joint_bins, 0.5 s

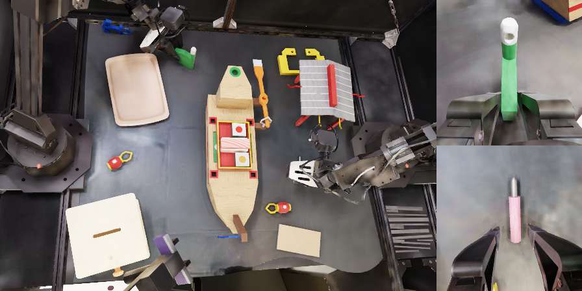R joints 21 5 40 -15 53 131, -62 -200 22, 25 -3 -97, -15 -99 -1, 33. L joints 63 31 11 125 -67 -53, 303 139 27, -39 -66 -65, -86 52 -1, 15. Camera -255 197 861, 31 -18 -93, -4 -98 18

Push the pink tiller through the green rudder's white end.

129 129 128 127 127 130 164 128 128 129 128 128 128 0
